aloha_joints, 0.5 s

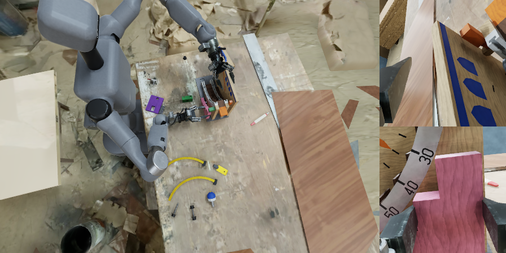R joints -164 -39 79 119 50 37 78, 524 -146 91, 99 16 -1, 16 -99 0, 56. L joints -51 -56 93 -84 -48 -25 13, 629 -66 262, 35 -89 -31, -62 3 -78, 79. Camera 379 -507 1088, 3 26 -96, 100 -8 1
[-0.894, -0.977, 1.625, -1.469, -0.845, -0.437, 0.232, 0.90, -2.855, -0.684, 1.373, 2.081, 0.869, 0.653, 1.369, 0.63]

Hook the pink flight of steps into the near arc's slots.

[-0.894, -0.977, 1.625, -1.469, -0.845, -0.437, 0.232, 0.90, -2.842, -0.695, 1.381, 2.061, 0.901, 0.657, 1.345, 0.17]
